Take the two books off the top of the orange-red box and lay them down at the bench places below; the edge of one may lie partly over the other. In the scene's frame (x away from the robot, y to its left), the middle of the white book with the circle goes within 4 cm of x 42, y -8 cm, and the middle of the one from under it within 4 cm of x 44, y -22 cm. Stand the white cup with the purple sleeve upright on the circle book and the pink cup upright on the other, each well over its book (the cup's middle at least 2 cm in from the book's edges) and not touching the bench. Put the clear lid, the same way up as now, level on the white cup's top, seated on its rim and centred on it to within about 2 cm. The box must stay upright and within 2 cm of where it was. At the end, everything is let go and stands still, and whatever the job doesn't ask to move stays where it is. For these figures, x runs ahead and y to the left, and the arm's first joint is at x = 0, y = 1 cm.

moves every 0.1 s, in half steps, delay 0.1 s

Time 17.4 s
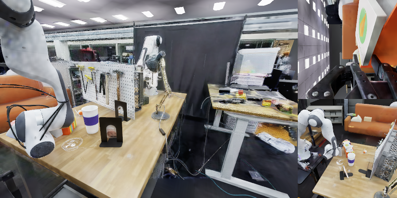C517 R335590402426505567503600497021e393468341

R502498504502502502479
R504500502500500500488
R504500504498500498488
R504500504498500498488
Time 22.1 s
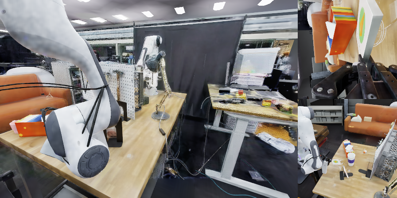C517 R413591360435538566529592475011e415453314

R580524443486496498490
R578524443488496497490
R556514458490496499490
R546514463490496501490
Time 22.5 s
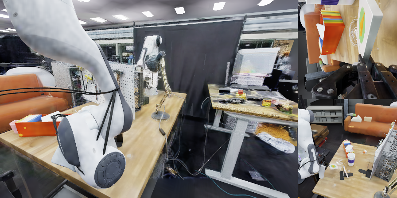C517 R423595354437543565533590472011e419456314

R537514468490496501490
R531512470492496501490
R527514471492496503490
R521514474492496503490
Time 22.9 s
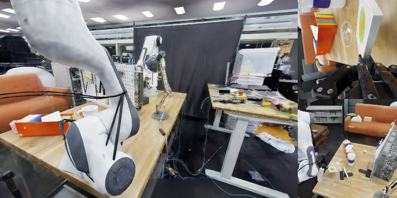C517 R430599351438546564534589469011e423459314

R518514476494496503490
R512510479494496503490
R508508481496496502490
R504508483
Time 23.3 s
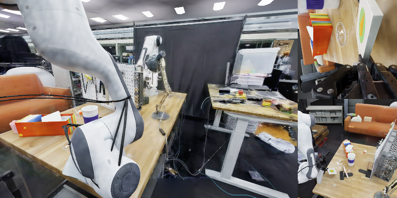C517 R432603349438547563534588468011e425462315

R504508485
R502506486
R501502488
R501496490
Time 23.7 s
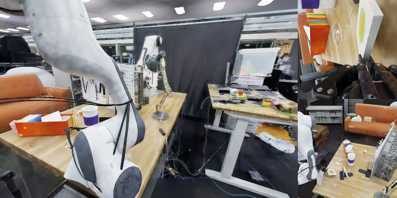C517 R432605348438548562534588467011e426464316

R499492492
R499490494
R499490494
R499490494
R499490494
R499490494
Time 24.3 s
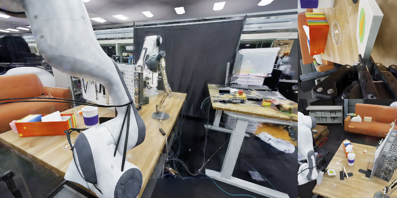C517 R432606348438548562534588467011e427465317

R500490496
R498490498
R498492500
R498494502
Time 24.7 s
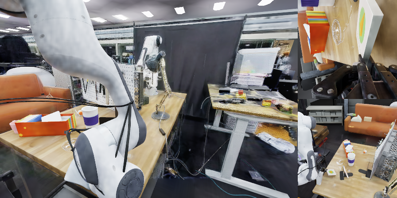C517 R432605347437547561534588468011e427464316

R500494502
R500494502
R500496502
R500496500
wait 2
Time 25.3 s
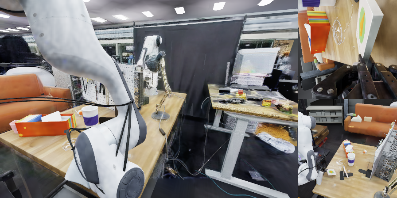C517 R433605347437547561534588468011e427464316

hold
hold
R502506496498502502514
R505514491498502500512
R512518483498500500512
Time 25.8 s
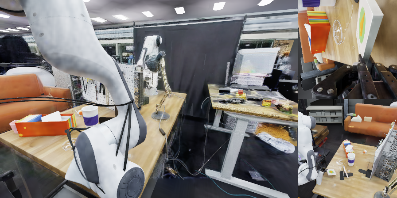C517 R433604347437547562534588468020e427464316

R521520476
R531508468
R538496464
R533460472500490498500
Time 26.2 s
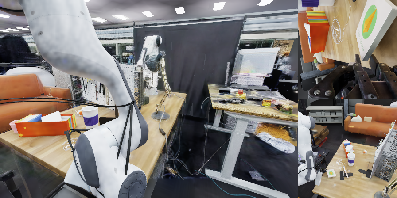C517 R435604344437547561534588467024e427463314

R526426481502482496500
R510386501501470494539
R500356516501464490539
R489340525501458488536
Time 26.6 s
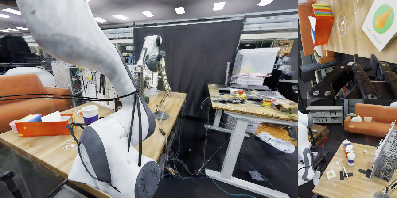C517 R437592341430547554539588473037e423457310

R481334530500456486526
R477334527500456486516
R477336525500456486506
R476338523501456488500
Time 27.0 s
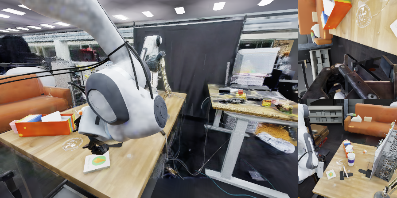C517 R434567344422551537549586484063e410444302

R480338522503456488500
R484350522503460488500
R486360522501462488500
R490398521501470490500
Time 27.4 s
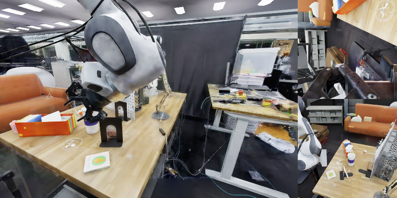C517 R432545346419555523555583495063e400437294

R494430519499478494500
R498468516500486496500
R499492512498492500500
R501504512
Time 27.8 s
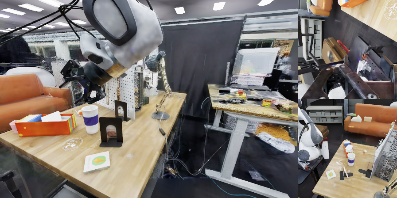C517 R430533347420558515559581502063e395435289

R502506514
R503506514
R503506514
R503506514
R505506511
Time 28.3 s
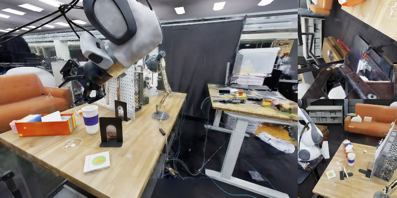C517 R430533347419558513558581502063e395435289

R505504510
R505502506
R502500504
R500496502
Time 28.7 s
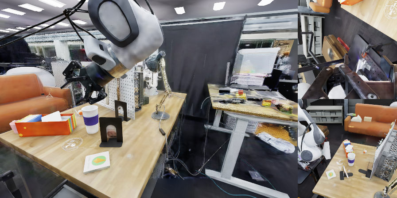C517 R431535348419558511558581502063e396435291

R498496502
R498496502
R498496502
R498496502
R498496502
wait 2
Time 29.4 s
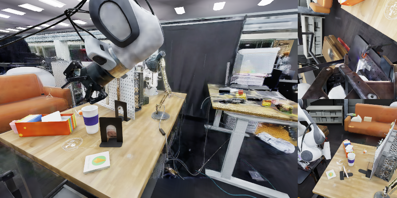C517 R431534349419557512558581502063e396435292

hold
hold
hold
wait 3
R498502498
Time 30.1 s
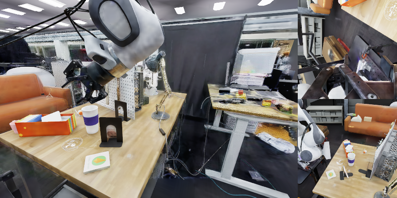C517 R431534349419557513558581502063e396436292

R498502498
R498502498
R497510508500492496500e499502506
R494530539498472484500e502508534
R488558590496442466500e500522576
R473590656496406448500e494540627
R444618723501372434500e481562675
R456602686499396450500e486558652
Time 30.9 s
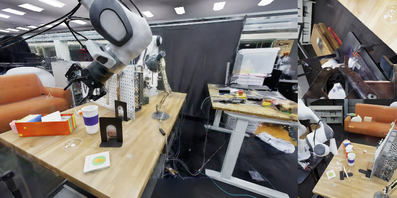C517 R425540365431571490568569525063e394438300

R417614722507382449500e466578671
R372622749519370452500e441596675
R406594695518398464500e452580636
R333596721525386467500e424594637
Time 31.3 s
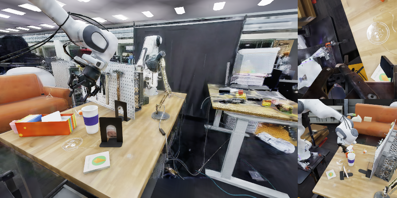C517 R408553392459585466559553561063e388444317

R390568653518420478500e446574596
R333574671524406481500e426586597
R285576670529400485500e411594590
R330562635523420487500e429578572
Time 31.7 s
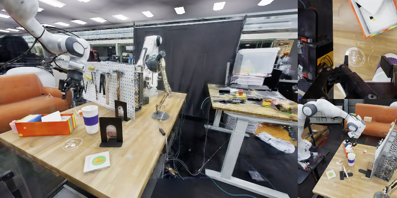C517 R378563419488593465523537590063e376454332

R319560616521428490500e426578562
R373550586517446492500e445564548
R431536566511464495500e468550536
R475526545508478497500
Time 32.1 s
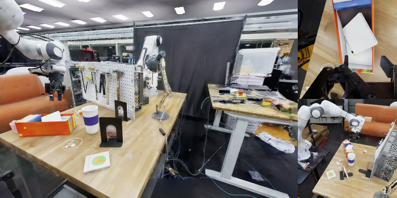C517 R353569429499596471499529596063e367461337

R502518534504488498500
R511516527504490498500
R509514523504492496500
R504516520502492496500
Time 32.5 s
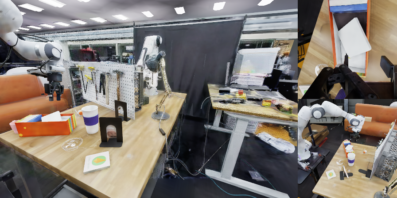C517 R352569432501596473494527596063e365463339

R500516518502494496500
R497514512
R497508508
R496502502
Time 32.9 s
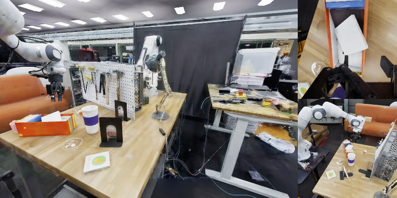C517 R352572434503596473492527596063e365465341

hold
R500494498
R500496496
R502496496
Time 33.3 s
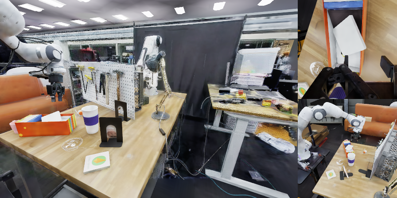C517 R351572435503596474492526596063e365465341

R501498494
R501498494
R501498494
R501498494
R501498494
R501498494
R501498494
R501498494
R501498494
R501498494
R502496496
R500498498
R500498498
hold
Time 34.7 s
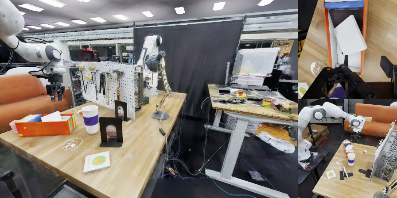C517 R352571434503596474492527596063e365465341

hold
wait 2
R502516496
R501534490
R502560484
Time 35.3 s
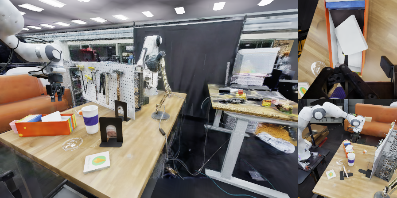C517 R352573433503596473492527596063e365465341

R502576480
R502582480500502502500
R501564488
R497556494
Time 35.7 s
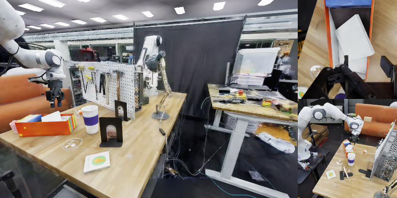C517 R353582429503596472492528596063e365465341

R496550500
R496546502
R494544505
R494540505
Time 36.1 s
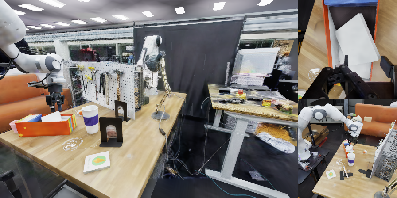C517 R353587427504596472492528596063e365466341

R495536507
R495536507
R495536507
R495532507
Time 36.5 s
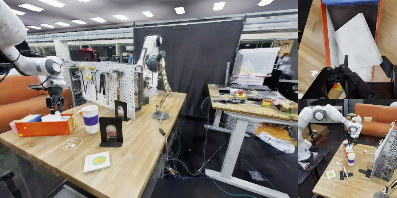C517 R353590426503596472492528596063e365466342

R493528507
R493526509
R493522509
R493520511
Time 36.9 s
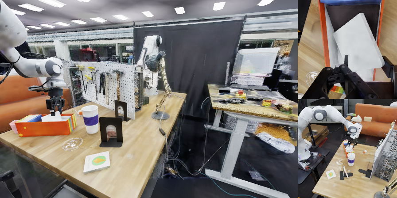C517 R353592426503596472492528596063e365467342

R493518511
R493518511
R493516511
R493516511
R493516511502502502460
R493510511502502502460
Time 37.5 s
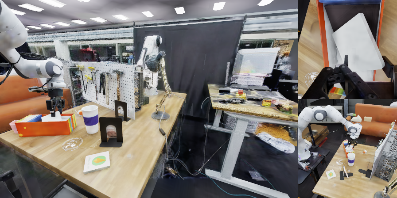C517 R353594426503596473492527596059e365467342

R493504509500502502460
R494500505498502502460
R492500503498500502460
R492504503500500502460
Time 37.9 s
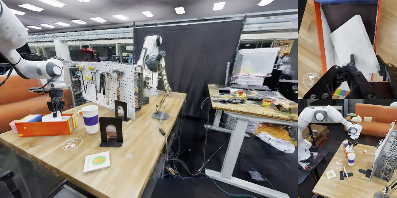C517 R353594427503596473492527596041e365468343

R492504503500500502460
R492506503500500502460
R492506503
R492506503
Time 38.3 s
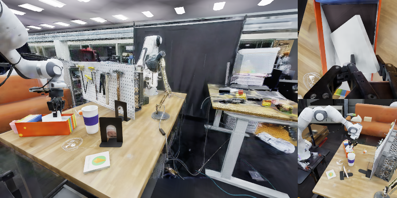C517 R353594427503596473492527596041e365468343

R492506503
R492506503
R492506503
R492506503
R492506503
R492506503
R492506503
R492506503
R492506503
R492506503
R492492501
R492480501
R491460495
R491444489
R489432477500500502462
R488424463498500502466
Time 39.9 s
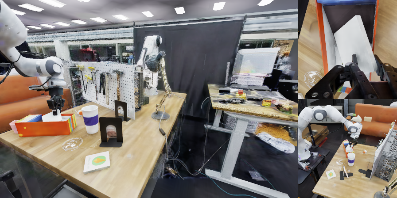C517 R353589428503597474492526596030e365465341

R489418455498502502470
R491414453498502502476
R491420457498502502482
R496426460498502502487
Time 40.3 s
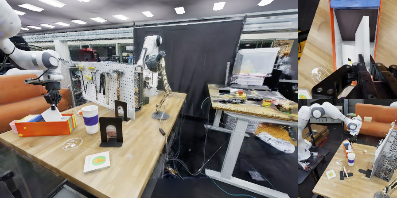C517 R352580425503597474492526596012e365461337

R498446466496502502489
R499462470496502502489
R499476472496502500489
R499482474
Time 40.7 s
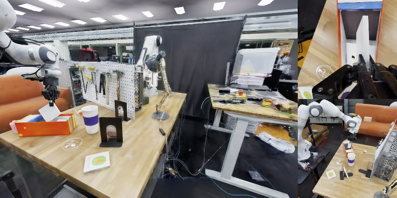C517 R352574424503597475492526596011e365457334

R497484476
R498482478
R498482480
R498484486
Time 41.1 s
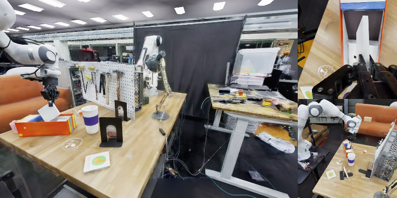C517 R351573422503596473492527596011e366456333

R499490490
R500496496
hold
R500504502
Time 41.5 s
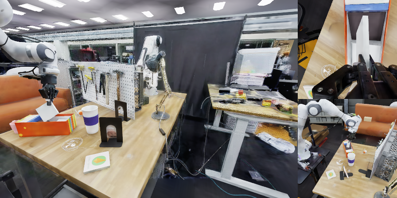C517 R351572420503596473492527596011e366455332

R500504504
R501504506
R501504506
R501504506
R501504506
R501504506
R501504506
R499504506
R499504506
R499504506
R499502506
R499500506
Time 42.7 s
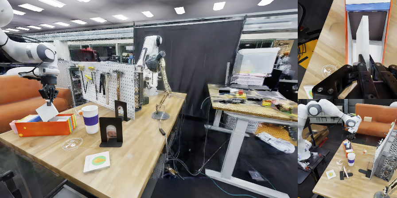C517 R351572420503596473493528596011e366455332

R499500506
R499500506
hold
hold
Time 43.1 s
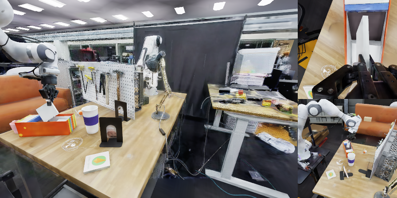C517 R351572421503596473492527596011e366455332

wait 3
R500482498
R500466498
R505446493
R512430483498496500490
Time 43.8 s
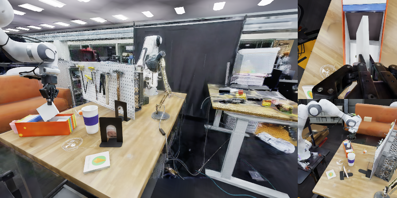C517 R351571422502597474492526596011e366454332

R526420465494492499490
R539418452492488497490
R557438435489482493490
R574460424487478491490
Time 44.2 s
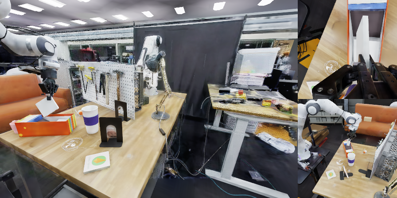C517 R354561420503596472491528596011e367452329

R585478416487476489490
R591494410487474487490
R595502407487472487490
R595504407487472487490
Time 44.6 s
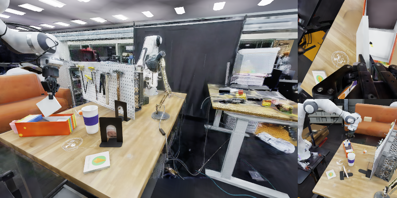C517 R364561412509594467484534593011e369448325

R595506407487472487490
R595508409487472487490
R595510413489470487490
R593510415489470489490
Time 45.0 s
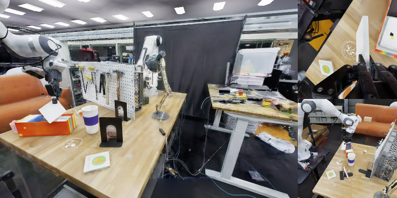C517 R376564402517591461476542588011e371446322

R594512419489470489490
R594512419491470489490
R594512421491470489490
R594512423489470491490
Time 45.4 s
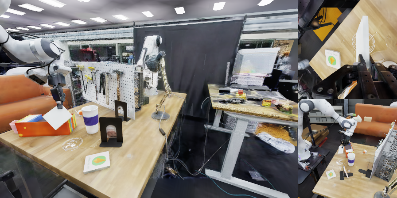C517 R386567395524588459470547583011e372445320

R594510423489470491490
R595510425489470491490
R595510427489470491490
R593510428489470491490
